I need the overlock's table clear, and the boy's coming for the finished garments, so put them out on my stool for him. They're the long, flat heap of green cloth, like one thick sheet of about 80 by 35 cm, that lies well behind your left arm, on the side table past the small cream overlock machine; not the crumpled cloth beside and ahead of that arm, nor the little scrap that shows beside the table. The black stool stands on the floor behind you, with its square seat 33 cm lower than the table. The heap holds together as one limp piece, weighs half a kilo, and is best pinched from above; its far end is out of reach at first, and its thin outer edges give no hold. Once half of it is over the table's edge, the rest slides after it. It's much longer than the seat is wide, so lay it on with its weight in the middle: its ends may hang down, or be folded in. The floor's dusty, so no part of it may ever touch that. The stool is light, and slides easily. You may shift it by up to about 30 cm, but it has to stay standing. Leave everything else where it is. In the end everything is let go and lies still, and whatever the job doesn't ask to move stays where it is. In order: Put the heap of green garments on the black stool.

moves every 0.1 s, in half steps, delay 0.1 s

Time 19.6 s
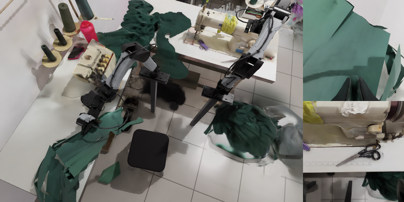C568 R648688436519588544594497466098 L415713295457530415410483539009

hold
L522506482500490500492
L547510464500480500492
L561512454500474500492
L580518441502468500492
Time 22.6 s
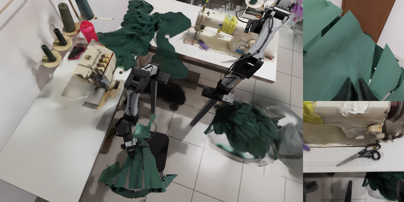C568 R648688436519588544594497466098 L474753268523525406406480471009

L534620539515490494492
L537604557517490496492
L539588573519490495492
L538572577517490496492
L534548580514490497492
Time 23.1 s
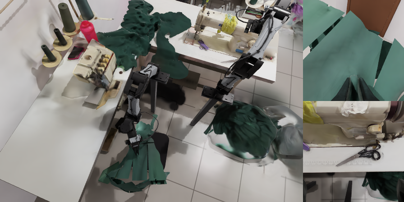C568 R648688436519588544594497466098 L480770280527533410407484467009

L532522581510488500492
L529504577508486500492
L523494577506486501492
L521498579506486501492
L522508583508488498492
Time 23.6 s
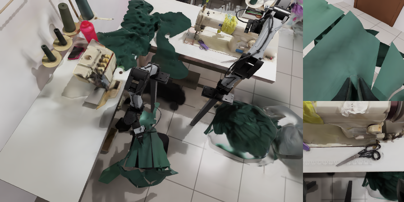C568 R648688436519588544594497466098 L484773295530539413409486462009

L525518586512486497492
L526522590514486497492
L527520586514486499492
L530526587516486498492
L530532589516486496492
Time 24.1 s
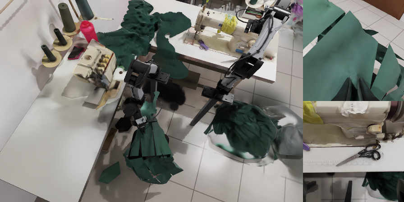C568 R648688436519588544594497466098 L488774312533547418411488457009

L530534589516486496492
L529548585517484494492
L530560581517484494492
L531564575515484494492
L532588564517486492492
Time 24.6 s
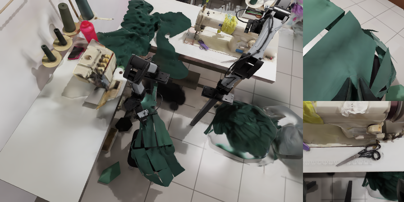C568 R648688436519588544594497466098 L489778325534553422413487452009

L533610558518488487492
L530616554521490485492
L523616544521492487492
L511618534520496491492
L509616535520500491492
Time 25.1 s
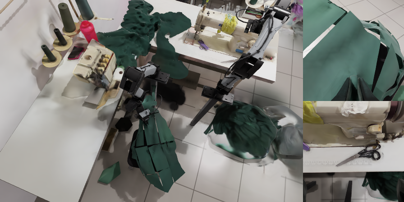C568 R648688436519588544594497466098 L491793328541554427417488445009

L510622539525500492492
L510626541527502491492
L510600541525502492492
L515602544527504491492
L519608543526502489492
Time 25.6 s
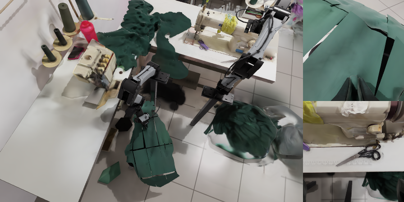C568 R648688436519588544594497466098 L490807326541557429418488444009

L524620546528500489492
L526614547528500489492
L526602547529502491492
L525582550527502491492
L523580552529504491492
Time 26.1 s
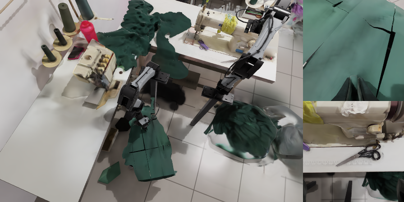C568 R648688436519588544594497466098 L489818325541559431419489442009

L525580553529504491492
L530580556528502489492
L533578560528502489492
L535574559528502489492
L537574559526500489492
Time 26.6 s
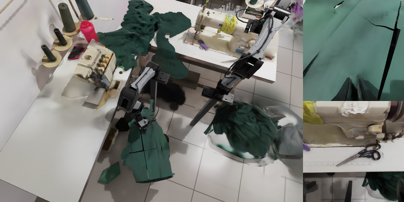C568 R648688436519588544594497466098 L487823324540561431419489443009

L537574559526500489492
L537572559526500487492
L538566561526500487492
L538560561526500487492
L538558563526500487492
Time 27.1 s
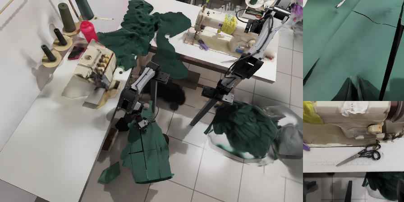C568 R648688436519588544594497466098 L487826323540562432419489443009

L538556563526500487492
L538556563524500488492
L538556563524500488492
L537550559522500488492
L532538546518500491492
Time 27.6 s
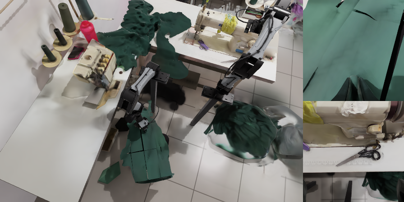C568 R648688436519588544594497466098 L488830326541564434418493443009

L523526534513500495492
L518516524509500496492
L513512519507500496492
L513508518506498499492
L510506514
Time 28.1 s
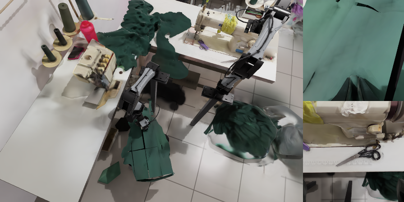C568 R648688436519588544594497466098 L490832328542565436418497443009

L509506512
L507504511
L507504511
L506502507
L503502505
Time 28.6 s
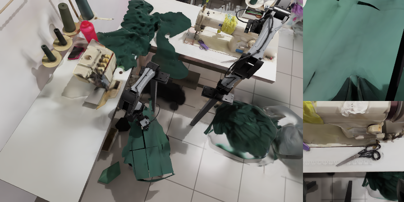C568 R648688436519588544594497466098 L491832329542566437418498443009

hold
hold
hold
hold
hold
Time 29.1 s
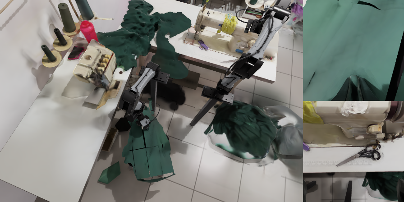C568 R648688436519588544594497466098 L491832330542566438418498442009

hold
hold
hold
L500500498500502500531
L500500498500502498531
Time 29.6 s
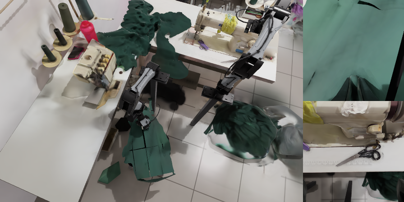C568 R648688436519588544594497466098 L492833331543566439419498442018

L497498495500502498521
L482488478494504501500
L479486472492504502500
L479486472492504502500
L478464477492504502500
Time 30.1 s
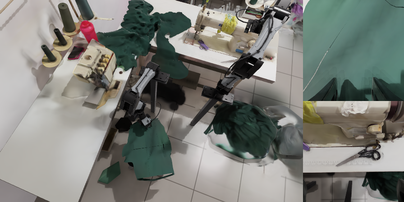C568 R648688436519588544594497466098 L494834334545568442419502441039

L481444480492504502500
L484420483492504502500
L485412487494506501500
L485400489496510501500
L487390491496512501500
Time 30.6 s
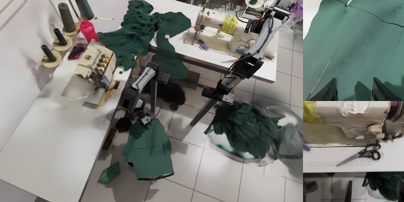C568 R648688436519588544594497466098 L494823333544567440419500441039

L487384489498516500500
L489384488500518500500
L489386490500518500500
L491386490500518500500
L496424491500514500500
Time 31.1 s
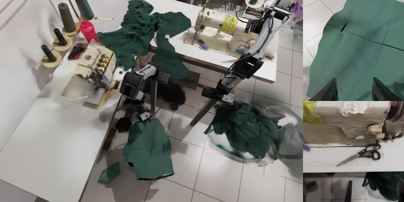C568 R648688436519588544594497466098 L492800333538567436414499448039

L495462489500510500500
L498494499504506499500
hold
L500496498
L499494496
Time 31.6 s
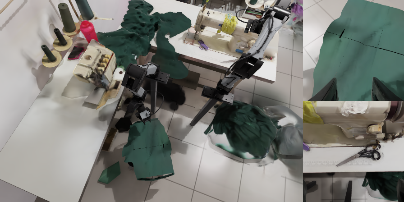C568 R648688436519588544594497466098 L492794332536567435412500452039

L499494496
L499494496
L499496496
hold
hold
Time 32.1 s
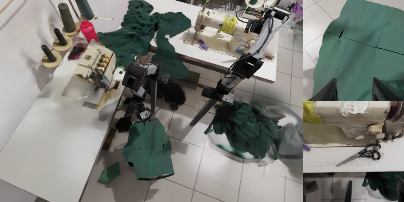C568 R648688436519588544594497466098 L492793332535567435412500453039

hold
hold
hold
hold
hold
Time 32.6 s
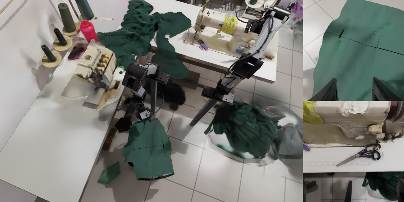C568 R648688436519588544594497466098 L492793332535567435412500453039

hold
hold
hold
hold
hold
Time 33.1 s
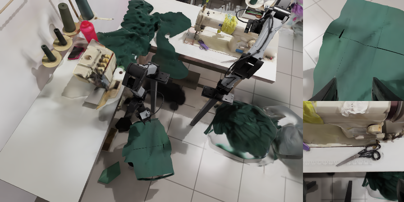C568 R648688436519588544594497466098 L492793332535567435412500453039

done
